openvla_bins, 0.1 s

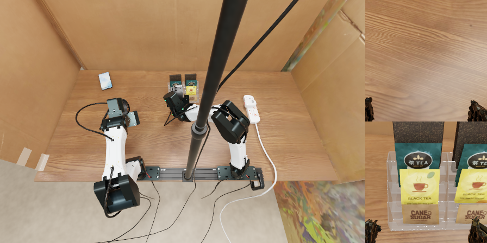R -29 -145 955, -1 -54 84, 100 -5 -1, 71. L -285 -11 832, -16 -9 98, 96 -23 14, 76. Camera 899, 1 -48 -88

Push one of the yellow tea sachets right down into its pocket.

128 116 135 116 130 127 207 128 128 128 128 128 128 227
